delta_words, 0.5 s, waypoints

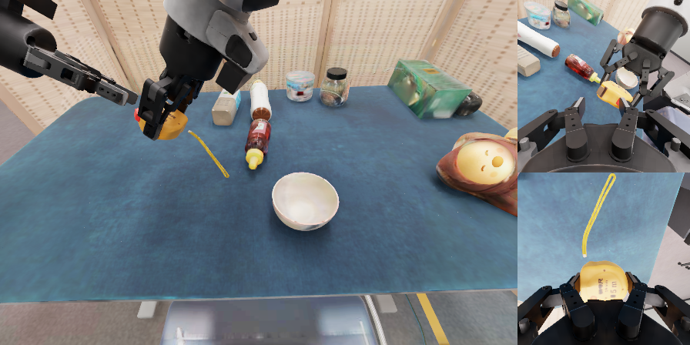R -162 182 301, -58 82 -1, -21 -16 -97, 64. L -233 149 332, 81 59 0, 30 -41 -86, 52. Camera 357, -2 72 70, 100 3 0

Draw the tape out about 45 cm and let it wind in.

R left 15 up 11 away 6 tipnear 15 cw 22 close 40 L right 3 up 10 near 3 tipnear 47 ccw 32 close 1
